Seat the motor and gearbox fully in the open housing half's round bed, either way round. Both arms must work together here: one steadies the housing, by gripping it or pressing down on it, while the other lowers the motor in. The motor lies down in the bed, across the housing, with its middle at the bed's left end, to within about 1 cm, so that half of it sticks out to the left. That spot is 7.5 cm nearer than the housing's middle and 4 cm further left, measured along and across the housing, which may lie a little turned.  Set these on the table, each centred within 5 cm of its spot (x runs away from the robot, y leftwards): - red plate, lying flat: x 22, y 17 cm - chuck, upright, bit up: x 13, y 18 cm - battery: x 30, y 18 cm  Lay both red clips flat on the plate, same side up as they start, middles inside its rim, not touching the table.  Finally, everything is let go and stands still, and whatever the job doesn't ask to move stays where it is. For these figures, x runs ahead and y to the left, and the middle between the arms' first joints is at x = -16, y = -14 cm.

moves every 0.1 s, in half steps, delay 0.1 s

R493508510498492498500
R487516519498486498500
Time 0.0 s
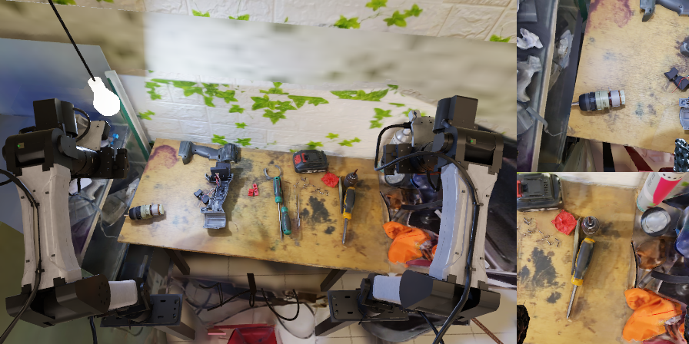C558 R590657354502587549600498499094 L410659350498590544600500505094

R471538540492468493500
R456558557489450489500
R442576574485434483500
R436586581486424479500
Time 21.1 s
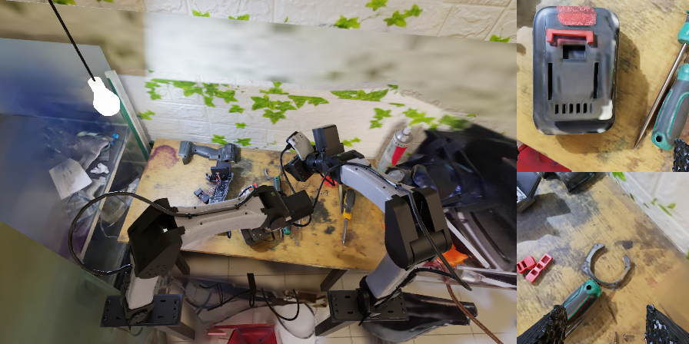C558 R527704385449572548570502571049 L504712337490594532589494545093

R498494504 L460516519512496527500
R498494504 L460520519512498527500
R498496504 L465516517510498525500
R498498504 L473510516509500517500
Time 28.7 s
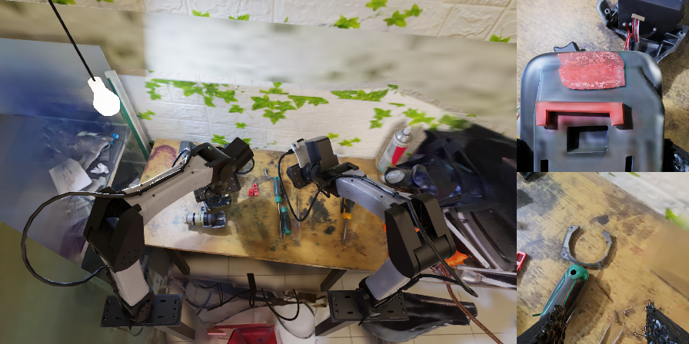C558 R531709382469575559589501545049 L465704362481594529593509535080

R568490499518612503500 L397444615523540490490
R575494494518614503500 L395440616527542490490
R579504488516616501500 L395444616527542490490
R581518484512616497500 L397452621527540492490
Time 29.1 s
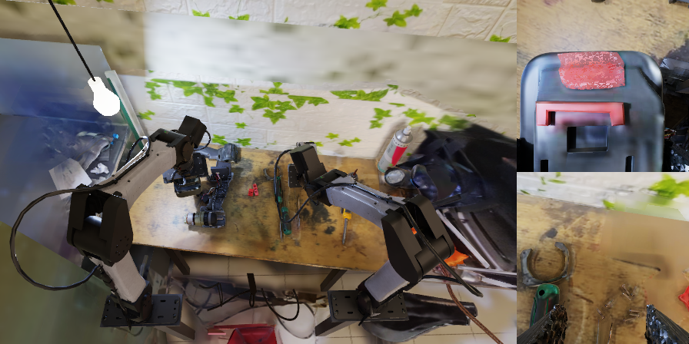C558 R538709382504571570600501493049 L440705377488595528597506522080

R585528484510614495505 L404476627527538492490
R590532481511614491505 L410496636529536494490
R598546483509604489512 L426518627531530494490
R599558485509592487510 L439524620533524494490
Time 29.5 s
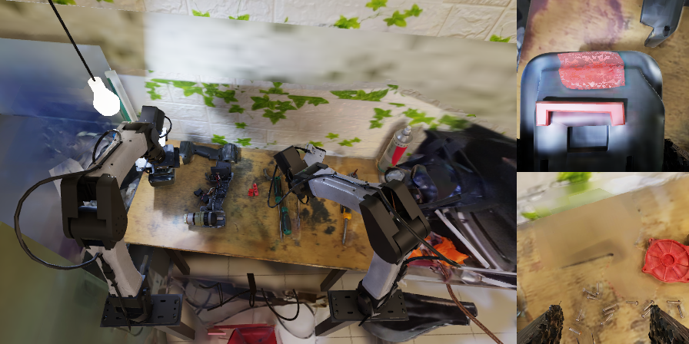C558 R544715382534571562587501451056 L422712387492596526599504513080

R587552486507564486510 L466506604535520495490
R575538490507542486505 L483486595536516497490
R551510492507524486500 L498460582538512497490
R533496490507514486500 L504446575536508497490
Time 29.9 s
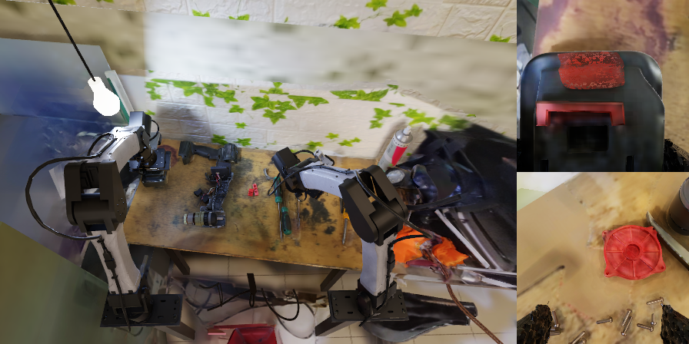C558 R553724383550571549569501428067 L414724393496597526600503506080

R527494490505510486500 L505442565532506496490
R525494490505508486500 L506446557530504496490
R525494490505508484500 L504446554528502498490
R525494490503508484500 L504446554528502498490
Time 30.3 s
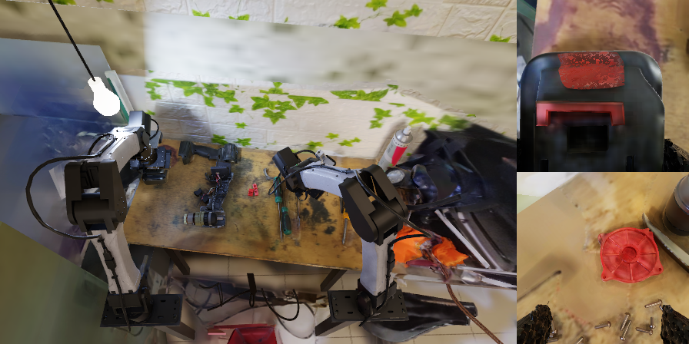C558 R553724383551570549568502426067 L415723395497596529600502504080

R523496488503506486500 L502448552526500498490
R519500487499504488500 L501450546524500498490
R515502487499502492500 L501458536520500499490
R509504489496500494500 L501468520514500499490
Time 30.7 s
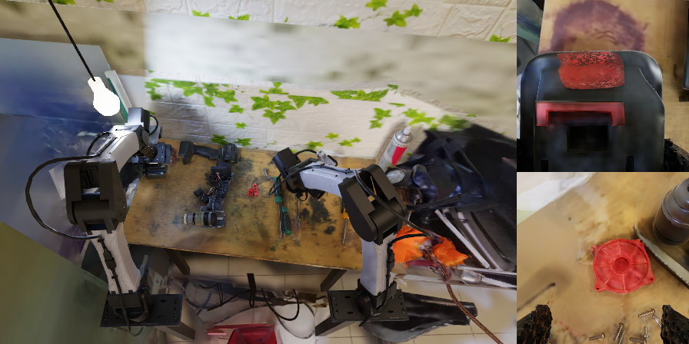C558 R556723383556566549565501424067 L415720401498593537600501503080

R505504490 L499478508508500501490
R500502496 L500480502
L498482502
L498484502
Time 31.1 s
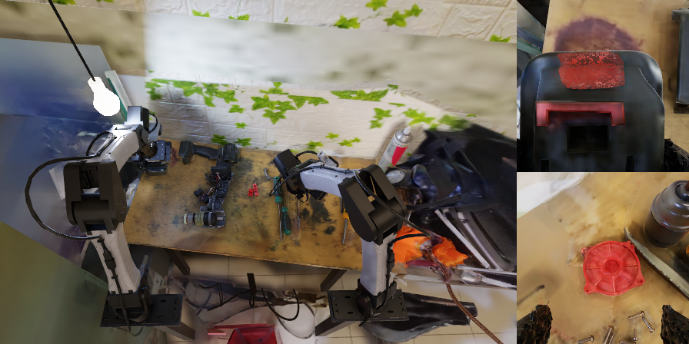C558 R557723382557566549565499424067 L415718402498592539600501503080

L498490500
hold
hold
L498504498
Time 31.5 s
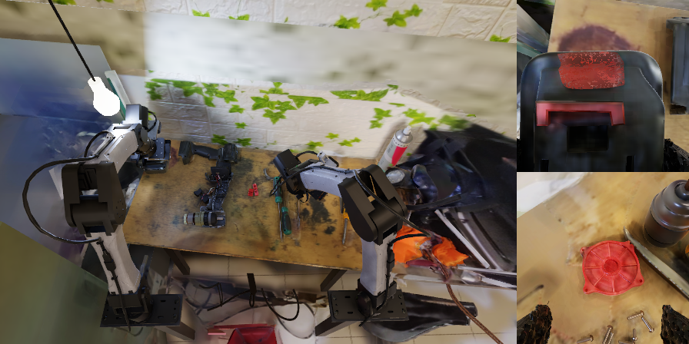C558 R557724382557566548565499424067 L415717402498591541600501503080

L500504498
L500504498
L500504498
L500504498
L500504498
L500504498
L500504498
R508512505 L500522498
R517522509500496502500 L500540498
R525534518500494502500 L500564496496498502490
R530538530502494504500 L499588490494498502490
R523534542506494506500 L499594490492498501490
